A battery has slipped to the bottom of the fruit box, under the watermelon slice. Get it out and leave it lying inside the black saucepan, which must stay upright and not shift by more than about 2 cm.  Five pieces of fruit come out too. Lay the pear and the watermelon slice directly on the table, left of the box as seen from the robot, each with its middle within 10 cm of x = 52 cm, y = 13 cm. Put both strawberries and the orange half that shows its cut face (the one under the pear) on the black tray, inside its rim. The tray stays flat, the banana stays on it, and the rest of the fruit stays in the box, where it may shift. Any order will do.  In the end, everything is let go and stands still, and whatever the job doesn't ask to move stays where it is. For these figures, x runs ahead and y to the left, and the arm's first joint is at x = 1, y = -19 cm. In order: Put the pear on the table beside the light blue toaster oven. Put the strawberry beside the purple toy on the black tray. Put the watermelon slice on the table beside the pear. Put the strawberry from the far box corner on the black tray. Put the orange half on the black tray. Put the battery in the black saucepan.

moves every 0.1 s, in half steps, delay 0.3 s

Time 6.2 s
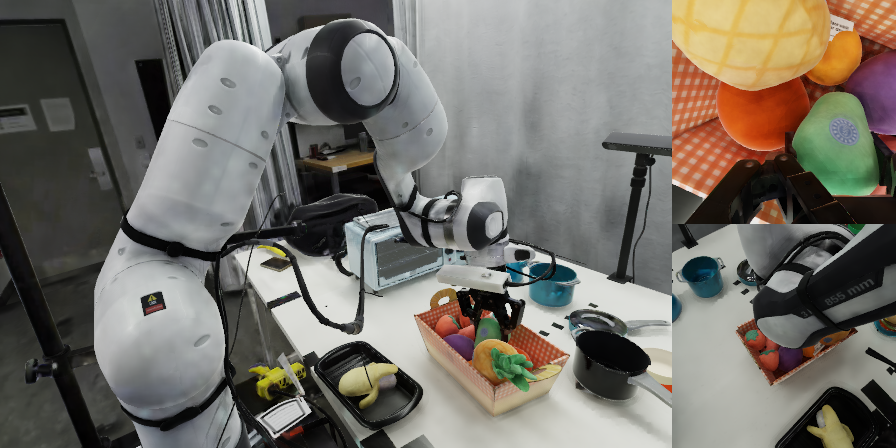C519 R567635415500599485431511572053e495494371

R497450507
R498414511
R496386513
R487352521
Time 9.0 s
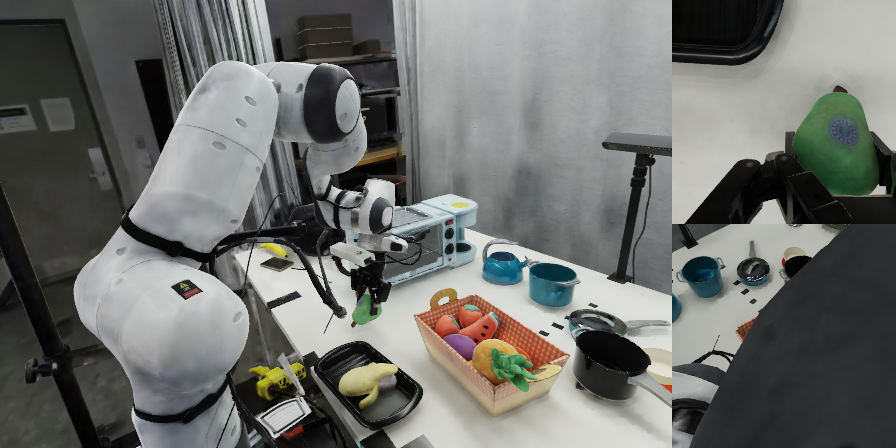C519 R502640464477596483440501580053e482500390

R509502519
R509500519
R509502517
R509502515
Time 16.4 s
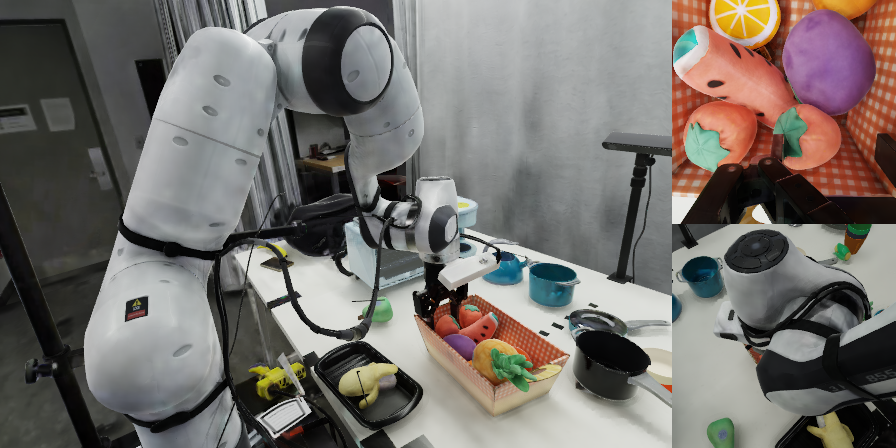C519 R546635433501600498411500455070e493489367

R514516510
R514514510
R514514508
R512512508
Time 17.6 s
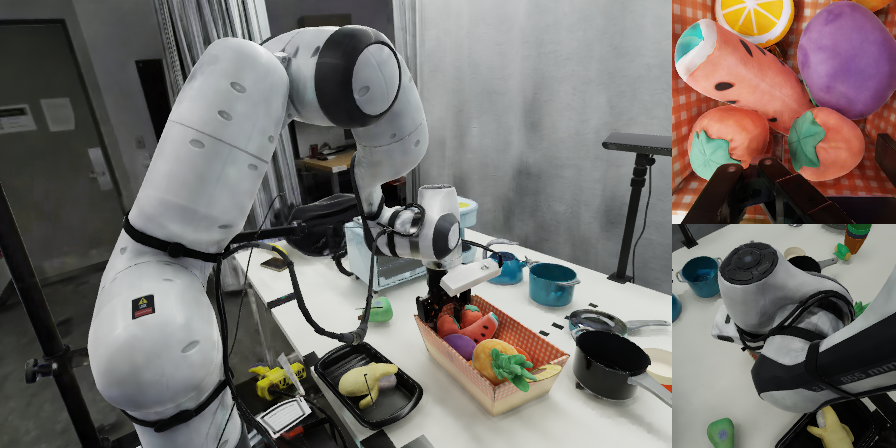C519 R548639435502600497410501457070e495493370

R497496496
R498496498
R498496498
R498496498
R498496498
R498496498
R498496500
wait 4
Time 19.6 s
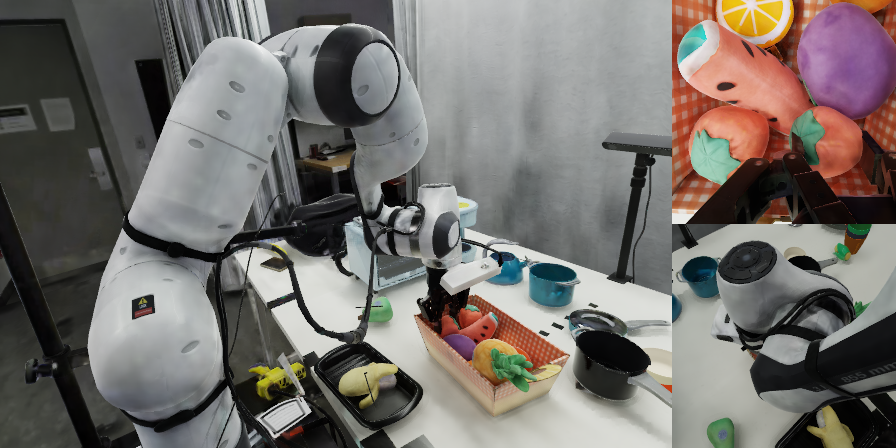C519 R548639434502600497410501457043e495493370

R496426501
R496400501
R483378487
R468366471505498503490
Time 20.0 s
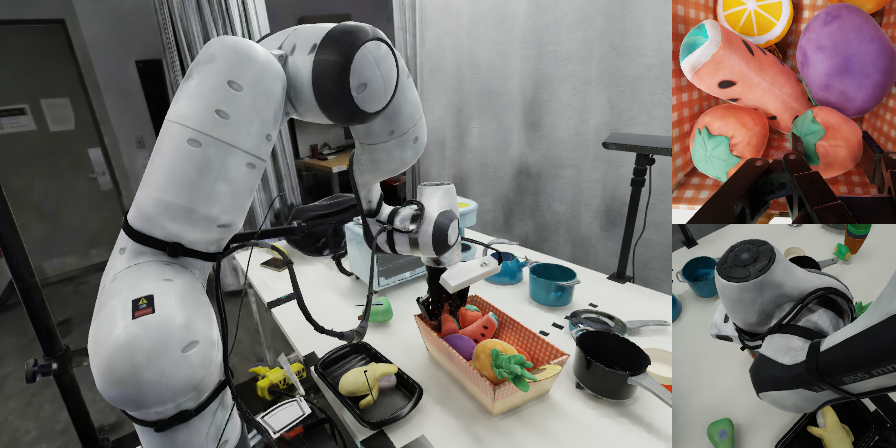C519 R548637434502600496410500456043e493491369

R431400433505494503490
R401438402505490503490
R378480376503488504490
R371504369507488503490
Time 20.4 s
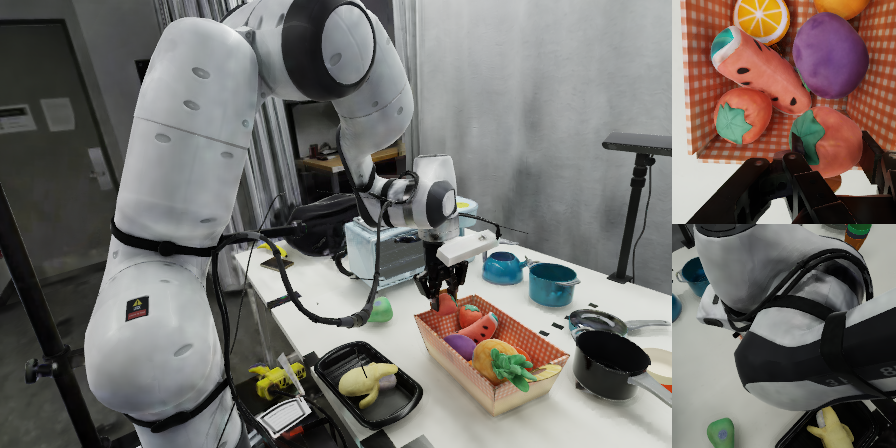C519 R547623435503600496410501457043e488485365

R373514368509488503490
R377516372508488501490
R389528380510488498490
R401542390509488496490
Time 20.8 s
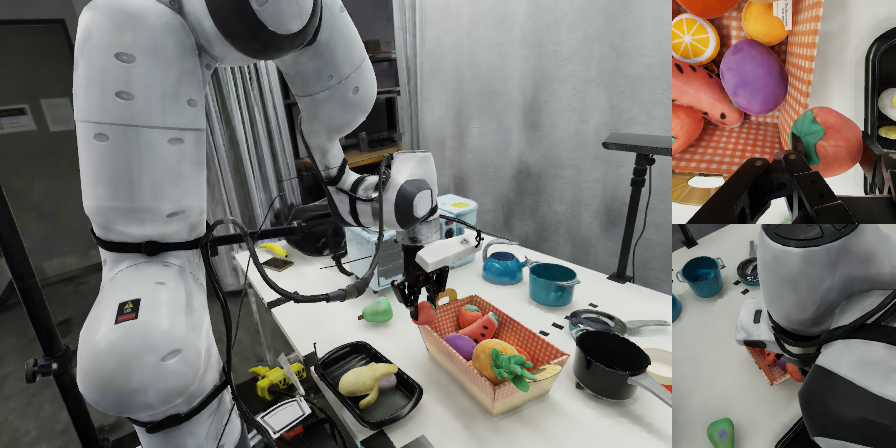C519 R532618420500600495412498453043e475474357

R428566415509490494490
R450586438507494495490
R478588469507496495490
R497588492508500499490
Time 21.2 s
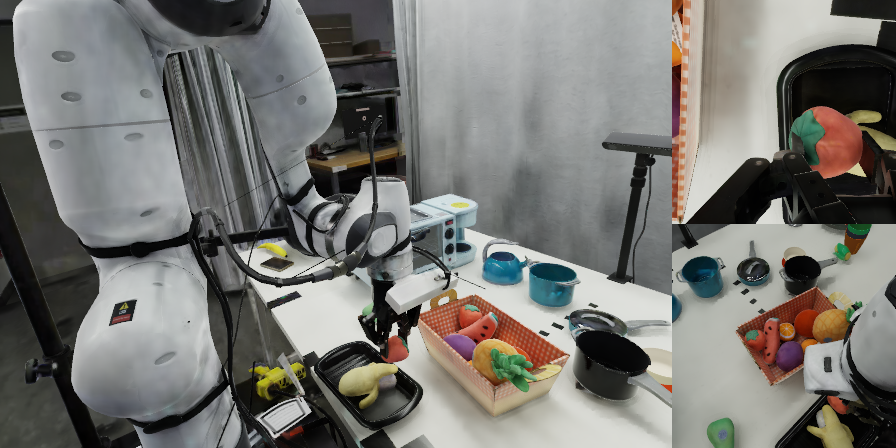C519 R511625400497600497415496448043e464470353

R506578513506502501490
R514566520
R521554527
R527548526
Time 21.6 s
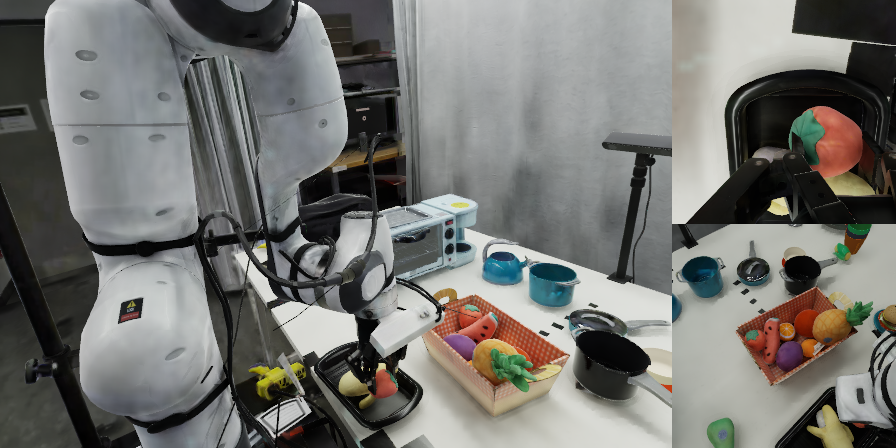C519 R504636391499600498416498446043e471472354

R529534523
R528524521
R528514519
R528508517503500495490
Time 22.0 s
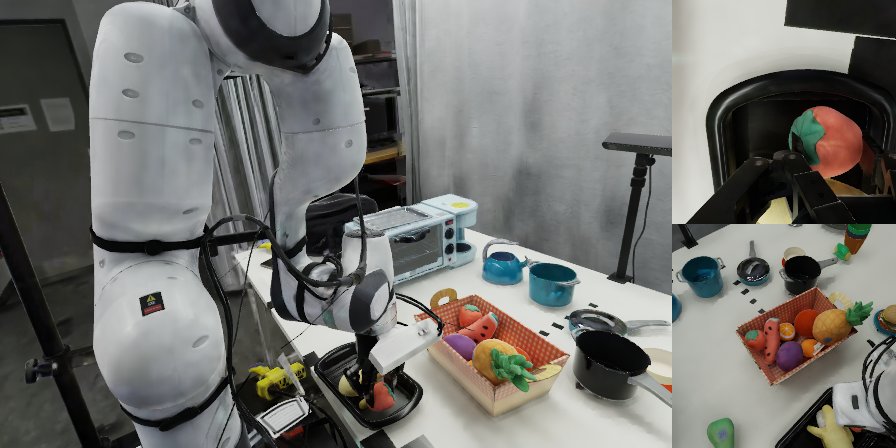C519 R503643391498600498416497446043e478477360

R528506517505500495490
R528506517505500495490
R523506514
R514506508
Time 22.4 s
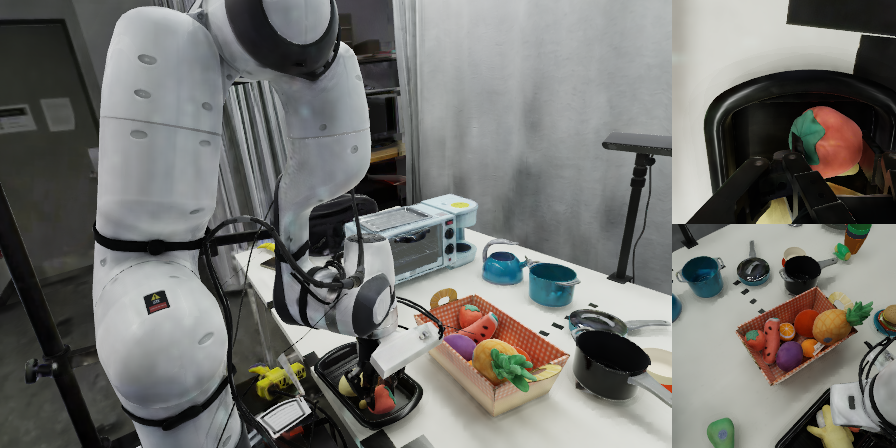C519 R503645392498600498416497446043e480479362

R507506505
hold
hold
hold
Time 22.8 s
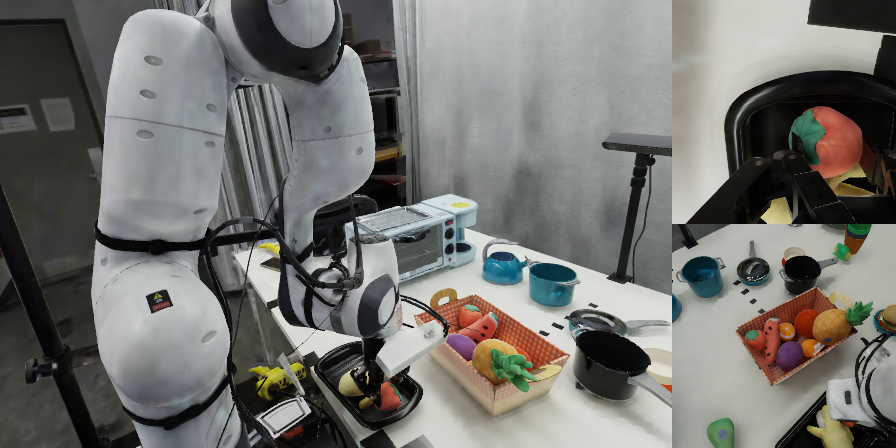C519 R506646394500600500416500446043e481480363

R498496498
R498496498
R498496498
R498496498
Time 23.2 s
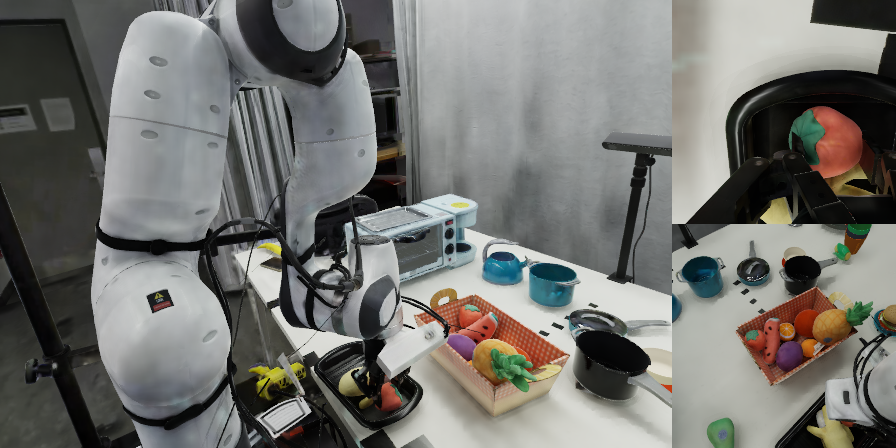C519 R507646394500600500416500446043e482480364

R498496498
R498496498
R498496498
R498496498
R498496498
R498496498
R498496498
R498496498
R498496498
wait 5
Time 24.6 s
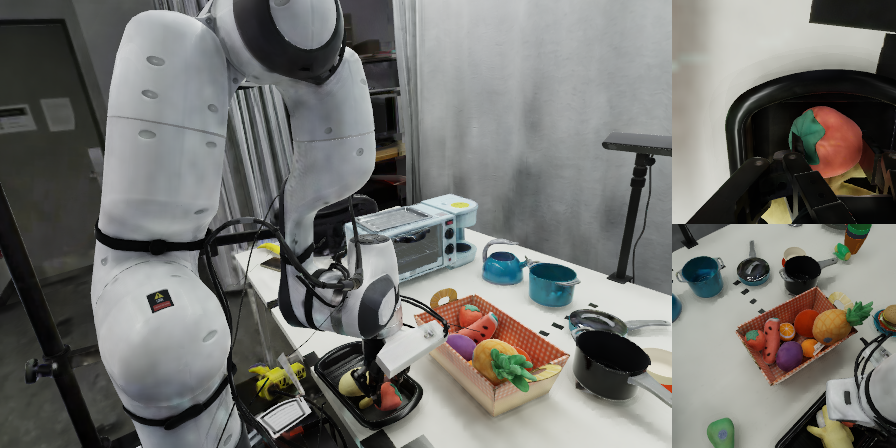C519 R506646394500600500416500446043e481480364

hold
R500502500498500500519
R500500500498500500519
R500500500498500500519
R502500500498500500513
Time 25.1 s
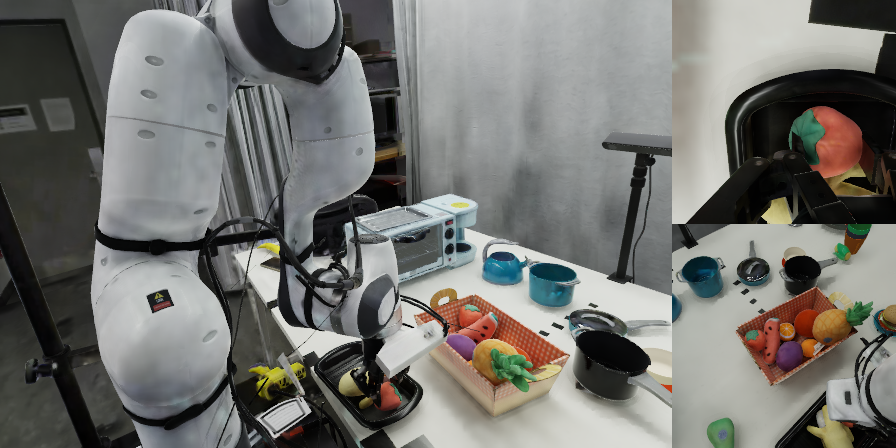C519 R506646394500600500416500446043e481480364

R504476499
R506452501
R520416509
R535388512
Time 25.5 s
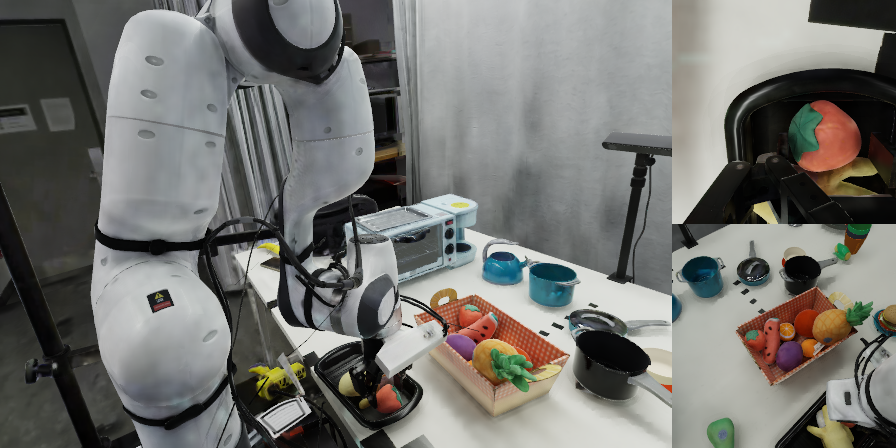C519 R506646394500600500416500446062e481480364

R545392510506522499494
R548406506510544500494
R548428508514566501495
R547446514519580505500
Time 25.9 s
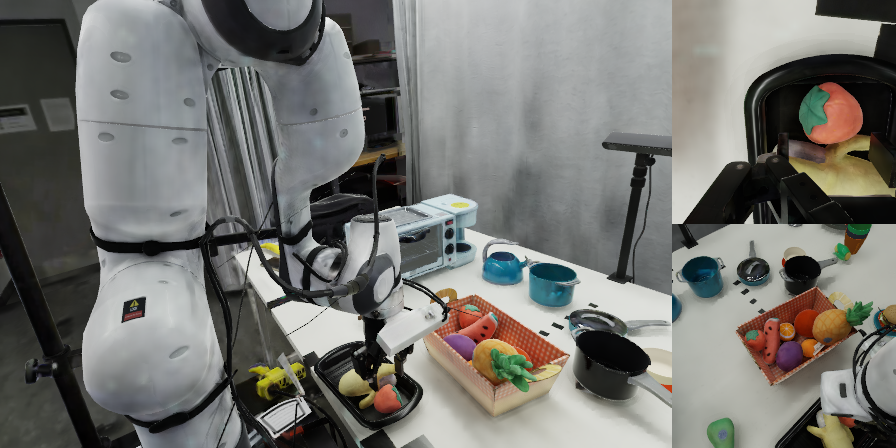C519 R508636397499600500414499448062e475474356

R555460523521586504500
R565466533523592506500
R575472543523596506500
R583476552525600506500
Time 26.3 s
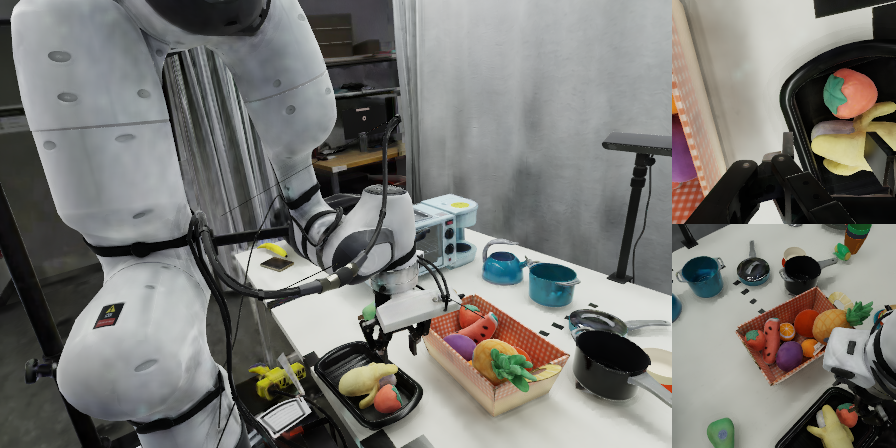C519 R516625399500600507402501479056e464469351

R589480555525600506500
R591486557527602505500
R595492554527602505500
R597496554528602507500
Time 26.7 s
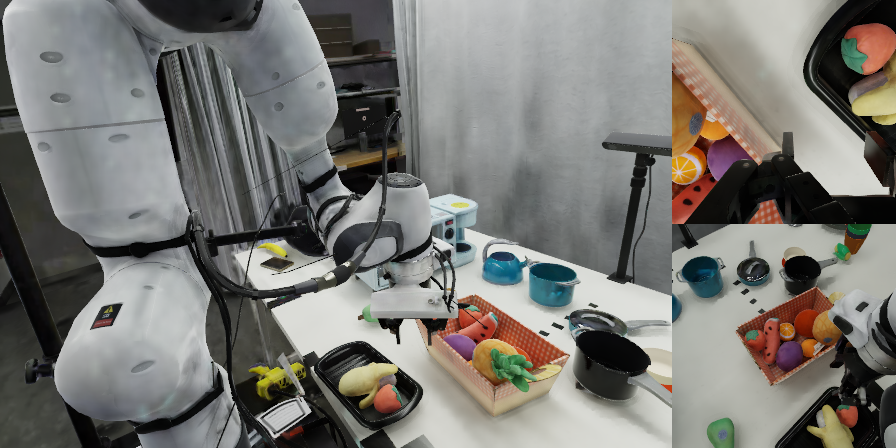C519 R525619403504599516404499527056e463469351

R595500554526602508500
R595500554526602508500
R593500554525602506500
R595500552525600506500
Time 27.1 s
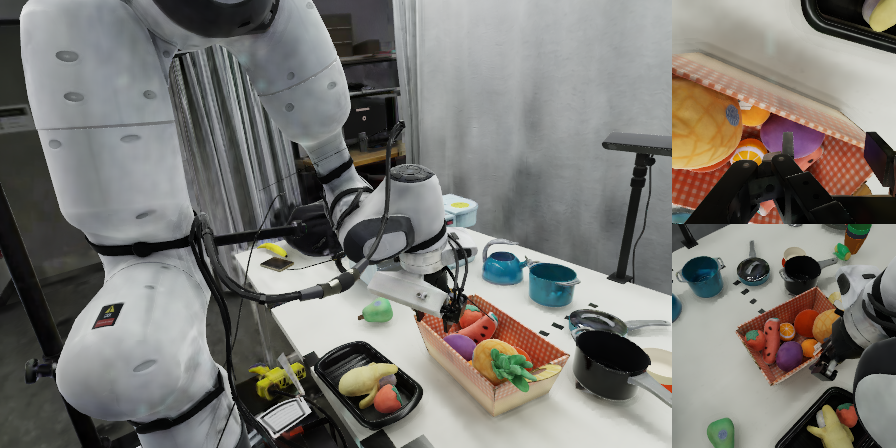C519 R537615409513596524429492570056e466470352

R594502550523600504500
R596504548523600504500
R591508541519590503500
R584510536514578501500
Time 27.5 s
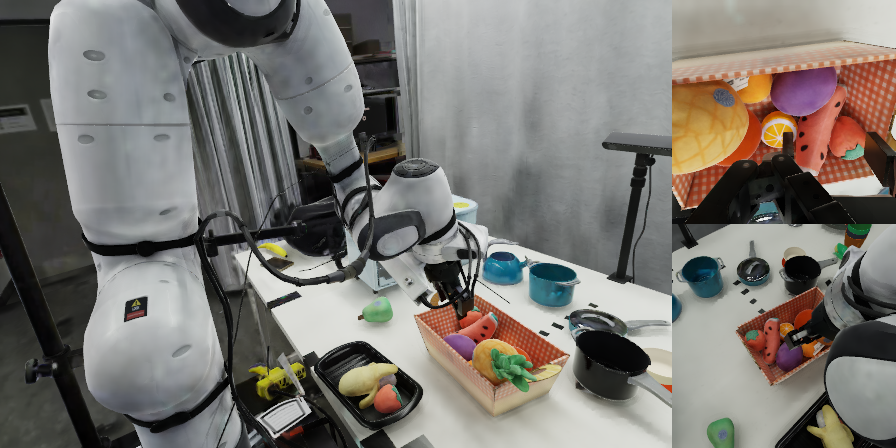C519 R548612416523594527473479594056e470472356

R565516521508550501500
R546520510502528498500
R535522500498512498500
R527522493498506498500
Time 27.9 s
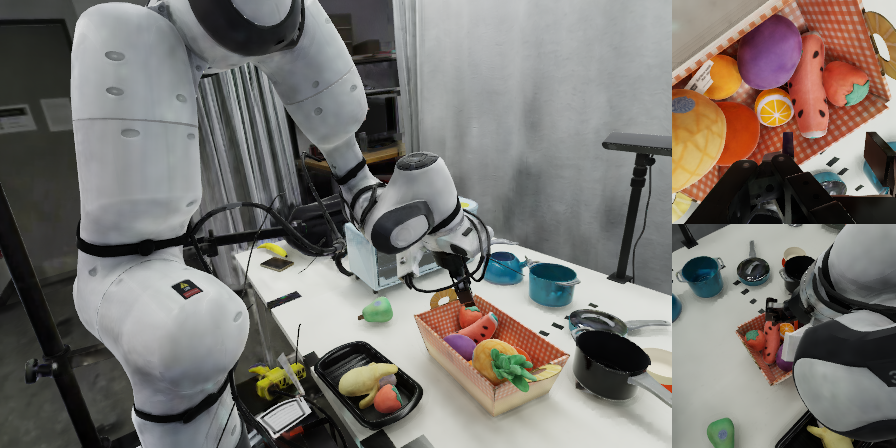C519 R558609423531592525517469594056e470474363

R523520494
R521520494
R519518494
R515514495
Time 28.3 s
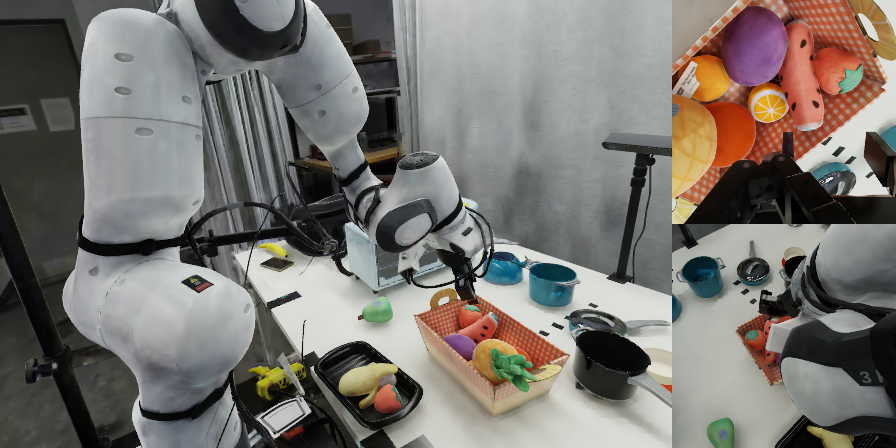C519 R560610424533591524524467591056e470476367

R510508498
R504502501
R499498504
R494496503
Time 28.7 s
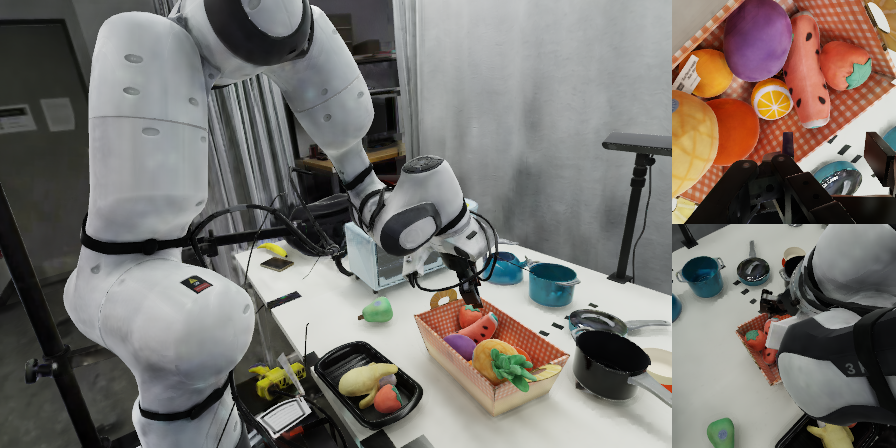C519 R563612423534592522525468592056e472477368

R494496503
R496496499
R496496499
R495496497
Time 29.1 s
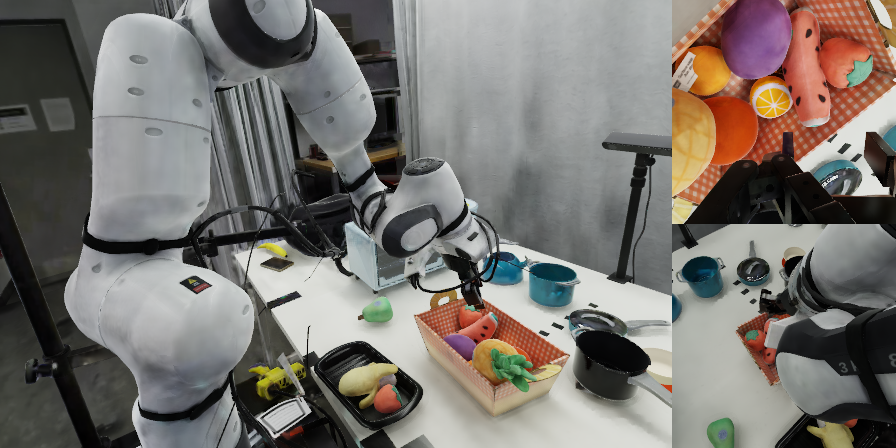C519 R563612423534591522525468592056e472478369

R495496497
R496496499
R496496499
R496496499
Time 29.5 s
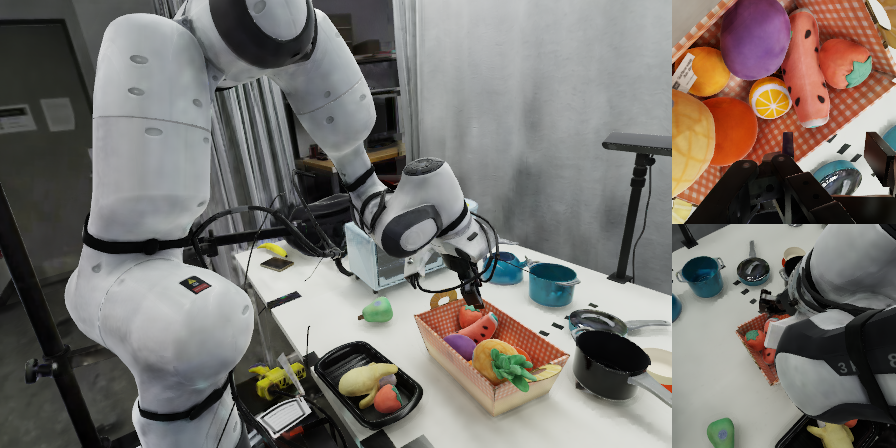C519 R563612424534591523525468591056e472478369

R496496499
R495498497
R495500497
R495502497
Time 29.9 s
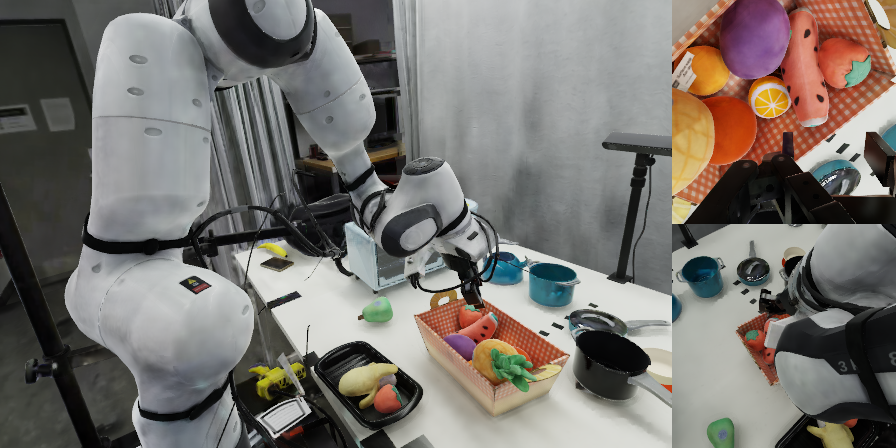C519 R563612424534591523524468592056e472478369

R495502497
R496502499
R498500498
hold
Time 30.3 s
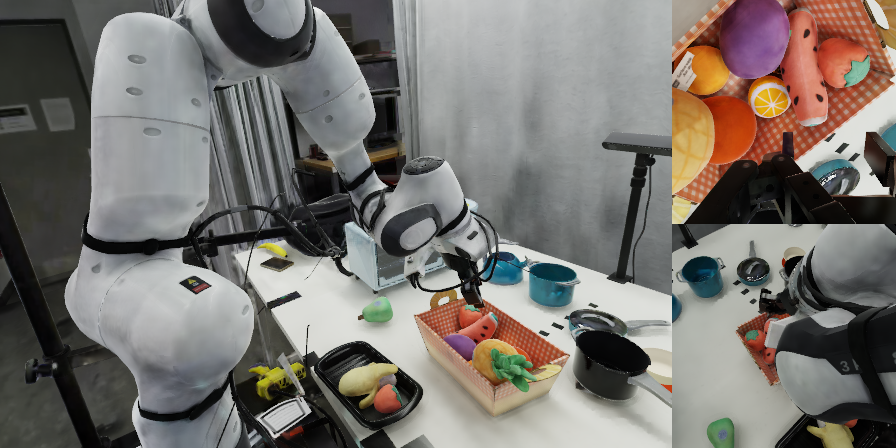C519 R563612424534591523524468592056e472478369

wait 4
R501522504
R503544506500502500500
R512574510
R525600514500504500500
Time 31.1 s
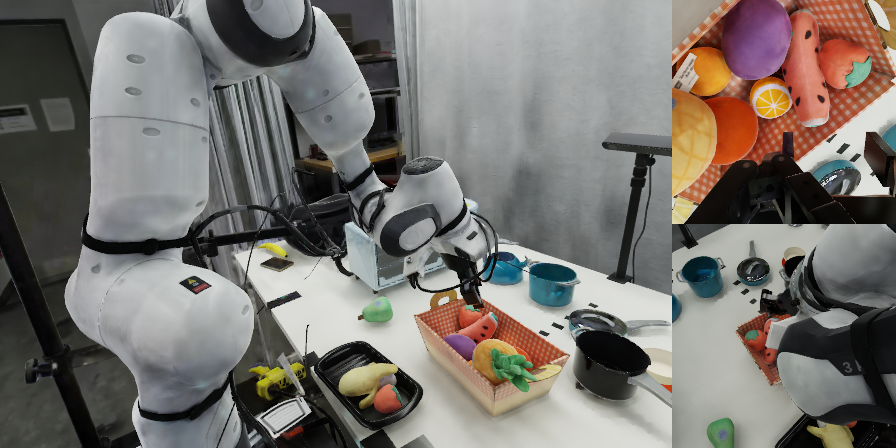C519 R563612423534591523524468592056e472478369

R538608518
R547606524
R549590526
R545574526
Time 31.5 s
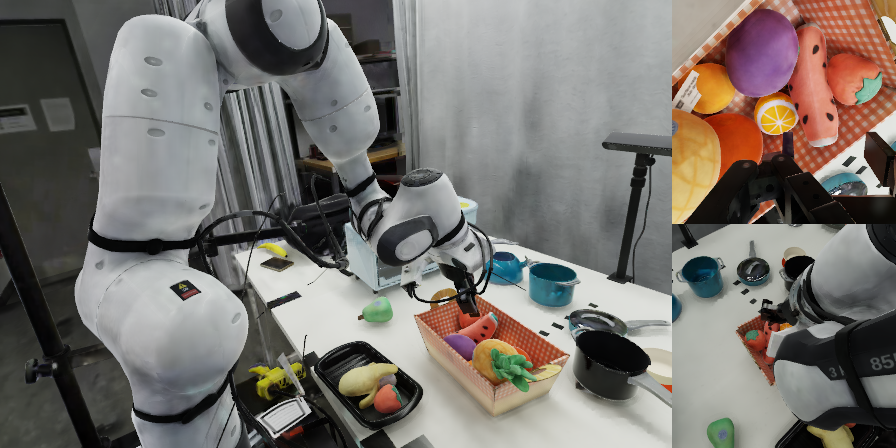C519 R561619424532592523525468591056e477480370

R541562525
R537554524
R532542519
R525532514
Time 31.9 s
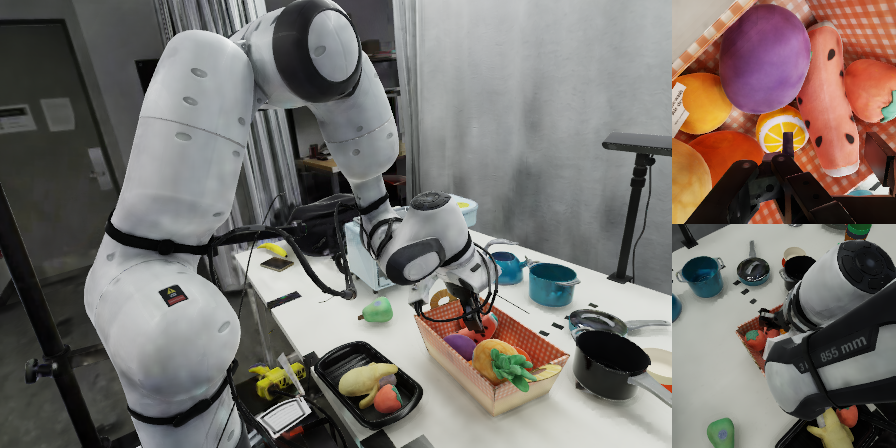C519 R564630425532592522526469591056e485488374

R522524510
R518518509
R518516509
R516518509
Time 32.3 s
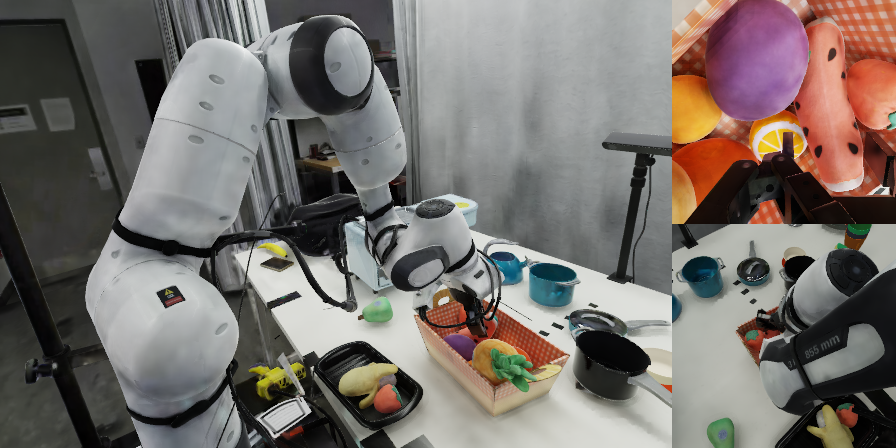C519 R566634427532592523526468591056e488491376

R514518508
R511516504
R507510503
R502502502
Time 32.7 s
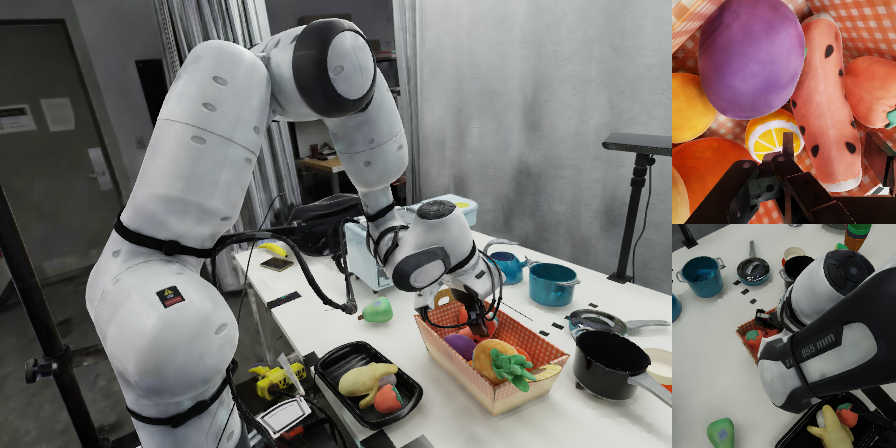C519 R568634428533592523526468591056e489492377

hold
R498494500
R498494498
R496494499
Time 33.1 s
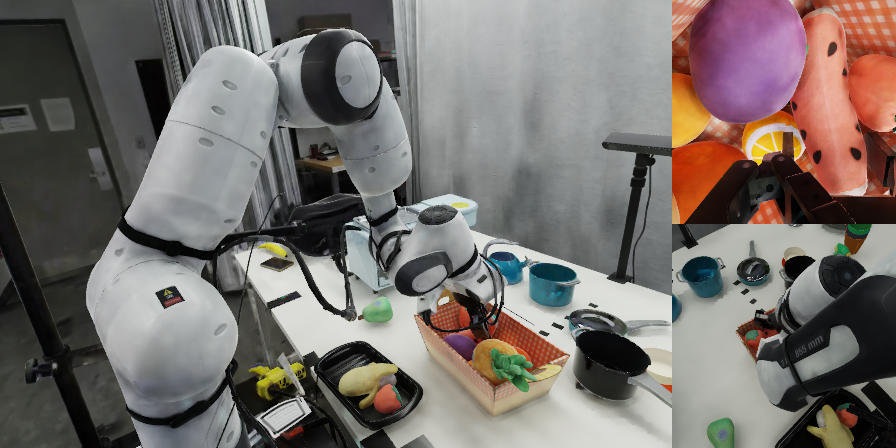C519 R569637428533591523526468591056e490494378

R495494497
R495494497
R495494497
R495496497
R495496497
R495498497
R495498497
R493500495
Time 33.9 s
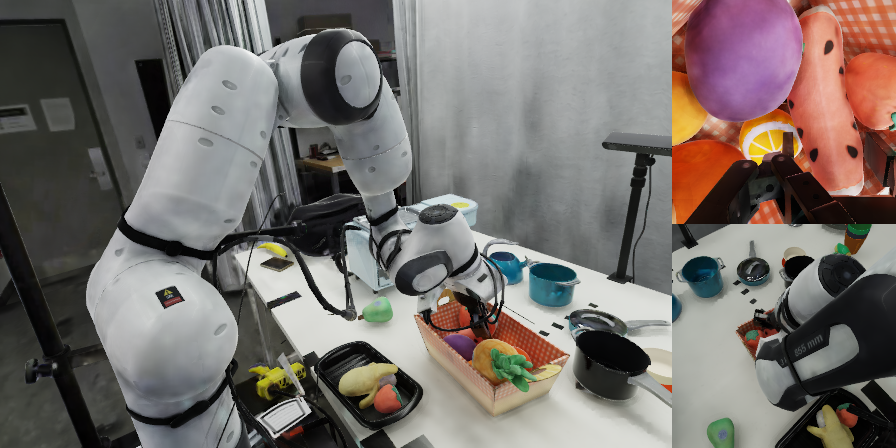C519 R569636428534591523526468591056e490494378

R493500497
R495500497
hold
hold
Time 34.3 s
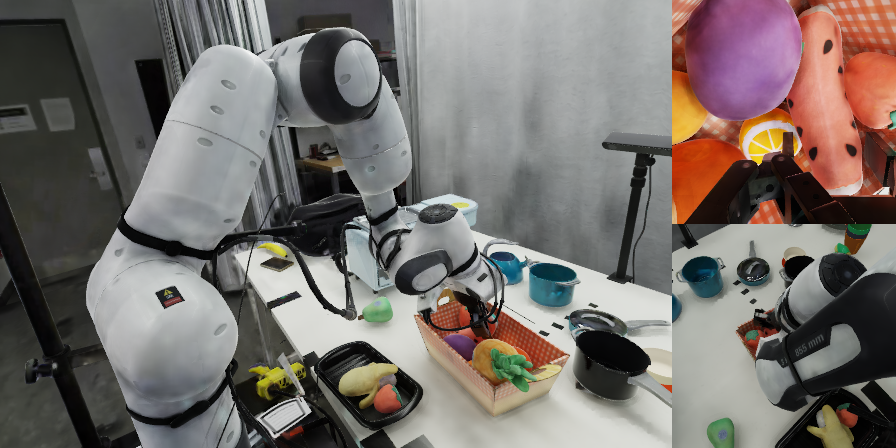C519 R569636428534591523526468591056e490494377

hold
hold
R500502502500500500460
R500502502500500500460
R500502502500500500460
